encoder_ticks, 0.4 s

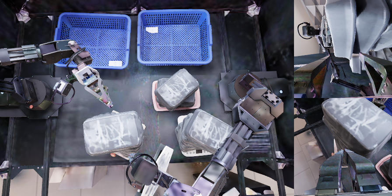R joints 46 29 -46 -53 88 68, -260 30 334, 41 70 -58, 87 -50 2, 0. L joints 21 -12 38 -94 79 -153, -93 102 324, -86 -51 -2, 3 -1 -100, 60. Camera -208 -14 952, 20 -1 -98, -3 -100 1
2567,2382,1520,1441,3055,2818,0,2286,1907,2477,981,2951,304,60

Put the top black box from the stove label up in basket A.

2574,2380,1505,1437,3060,2818,0,2291,1907,2472,972,2958,291,60
